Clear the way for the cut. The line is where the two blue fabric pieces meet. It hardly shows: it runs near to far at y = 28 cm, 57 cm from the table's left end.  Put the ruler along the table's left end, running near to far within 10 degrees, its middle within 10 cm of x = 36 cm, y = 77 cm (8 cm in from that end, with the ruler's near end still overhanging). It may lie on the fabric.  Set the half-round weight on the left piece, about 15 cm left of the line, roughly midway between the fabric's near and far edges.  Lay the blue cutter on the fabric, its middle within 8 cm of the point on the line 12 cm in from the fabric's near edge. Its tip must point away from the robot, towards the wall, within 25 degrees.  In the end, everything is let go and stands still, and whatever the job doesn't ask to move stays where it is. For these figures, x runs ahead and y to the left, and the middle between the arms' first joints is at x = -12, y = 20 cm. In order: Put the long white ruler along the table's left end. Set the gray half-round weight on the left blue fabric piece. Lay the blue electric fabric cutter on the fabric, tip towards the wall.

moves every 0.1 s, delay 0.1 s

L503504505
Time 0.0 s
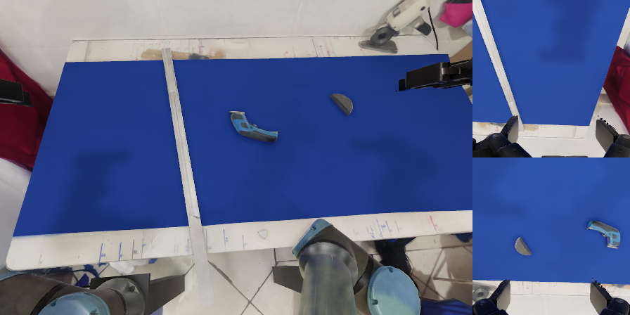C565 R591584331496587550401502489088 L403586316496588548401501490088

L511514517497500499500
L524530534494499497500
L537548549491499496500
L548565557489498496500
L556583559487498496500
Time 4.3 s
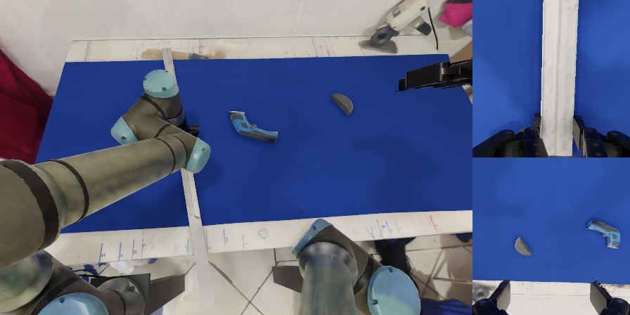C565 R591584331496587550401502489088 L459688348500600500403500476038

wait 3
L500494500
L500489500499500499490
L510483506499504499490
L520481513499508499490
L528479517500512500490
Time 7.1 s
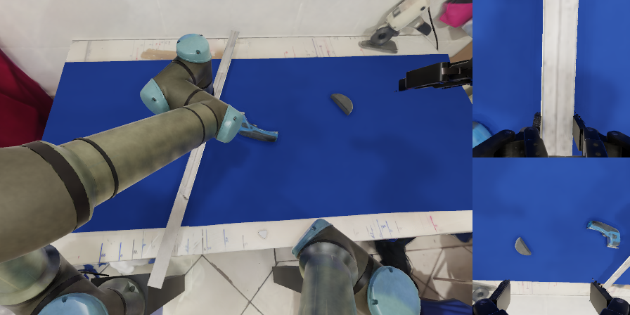C565 R591584331496587550401502489088 L480674361500600500402500521038

L502499502
L504498503500509500490
L505496505500515500490
L503496504500521500490
L499497501500520500490
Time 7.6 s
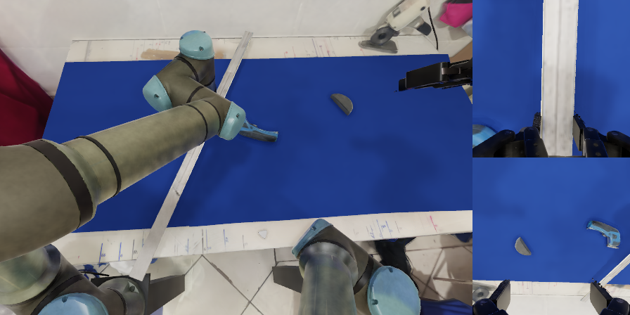C565 R591584331496587550401502489088 L482672363500600500406501535038

L497499500500513500490
L498499500500505500490
hold
hold
hold
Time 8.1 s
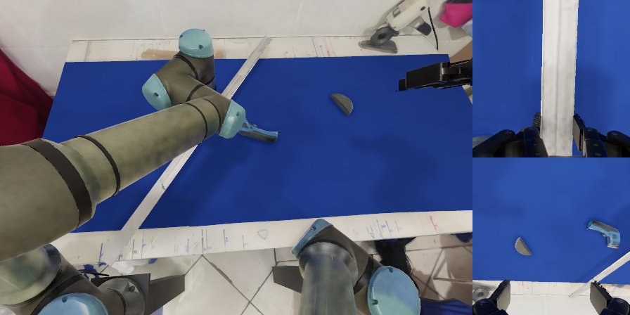C565 R591584331496587550401502489088 L482672363501600500412501548038

L490501502
L465502506500497500490
L430504510500494500490
L396505509500490500490
L370507501500489500490
L354508488500487500490
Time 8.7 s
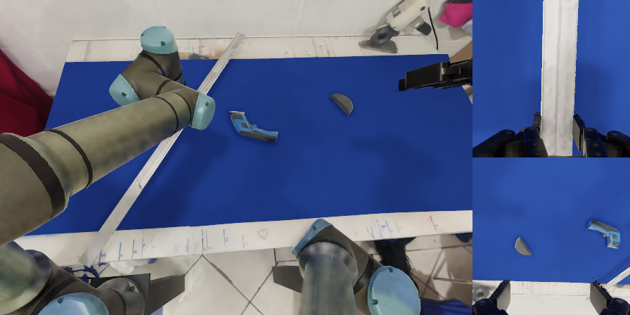C565 R591584331496587550401502489088 L454673365501600500409501541038

L348509472500486500490
L352509457500486501490
L363509444500487501490
L382508437500488500490
L405507438500489500490
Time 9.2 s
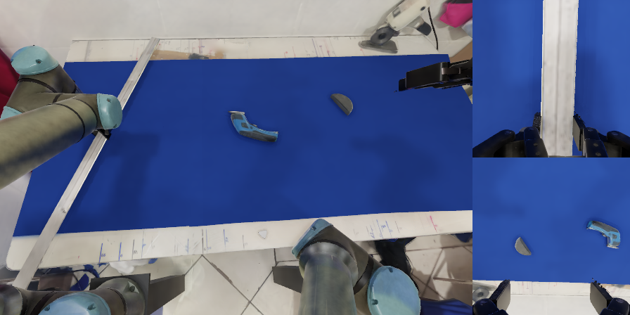C565 R591584331496587550401502489088 L388678348500600499402500520038

L431505448501491500490
L459504466500495500490
L482502485
L496501497
hold
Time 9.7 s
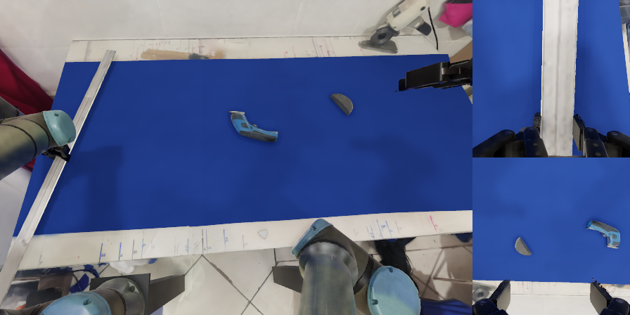C565 R591584331496587550401502489088 L364680331500600500401500511038

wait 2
L496501502501497500490
L492502504501495501490
L489503506501493501490
L489504506500494500490
L493502504500496500490
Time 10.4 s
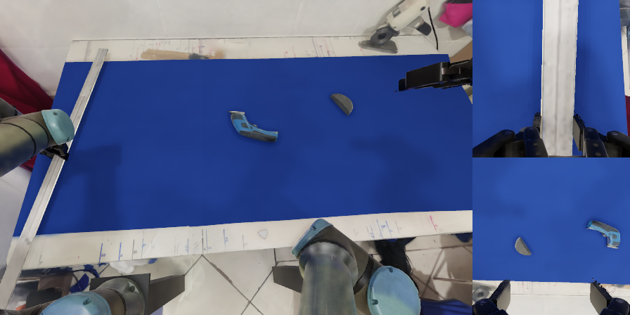C565 R591584331496587550401502489088 L361680332500600500400500505038

L494503504500497500490
L494503504500497500490
L494503504500497500490
L495503503500497500490
L495504503500497500490
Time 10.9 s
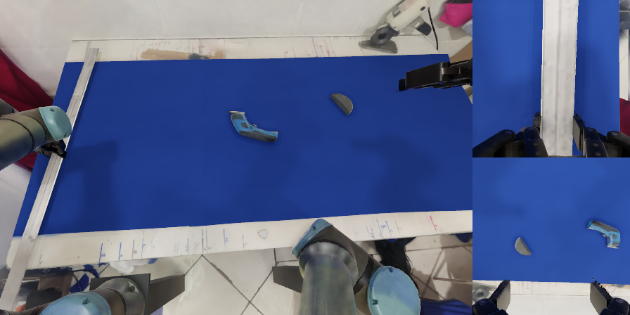C565 R591584331496587550401502489088 L358682334500600500400500499038

L494505503500497500490
L495504503500497500490
L496504502
L497504502500498500490
L497504502
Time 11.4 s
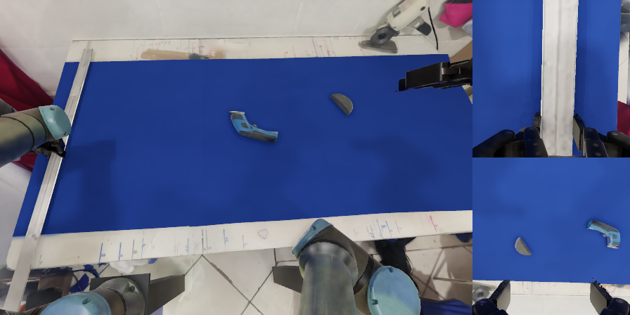C565 R591584331496587550401502489088 L356684335500600500400500495038

L497503502500498500490
L498503502
L498503501
L499503501
L499503501
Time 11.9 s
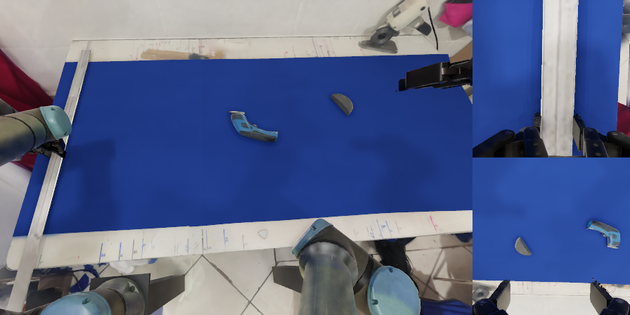C565 R591584331496587550401502489088 L355685336500600500400500493038

L499503501501499500490
L499502501
L499502500
L500503500
L500503500
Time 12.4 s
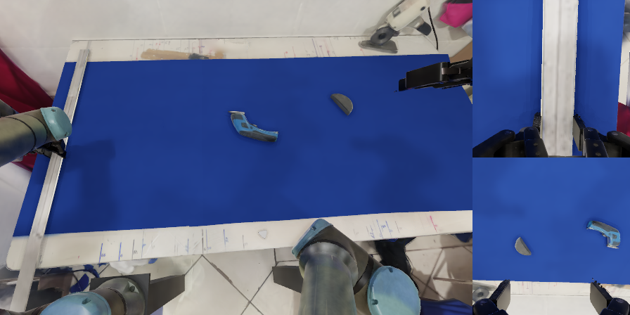C565 R591584331496587550401502489088 L355686336500600501400500493038

L500503500
L500503499
L500504499
L500504499
L500503500
